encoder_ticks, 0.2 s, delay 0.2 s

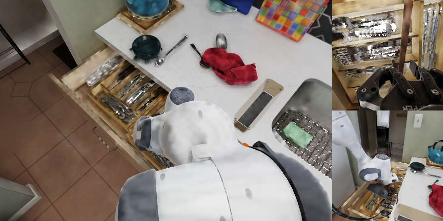R joints -27 17 3 -139 10 161 -40, 466 -206 103, 9 1 -100, -11 99 0, 40. Camera 167 -13 952, 43 -24 -87, -51 -86 -2
1743,2241,2083,466,2161,3879,1592,40

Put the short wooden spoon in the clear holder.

1812,2219,2050,543,2122,3788,1874,40
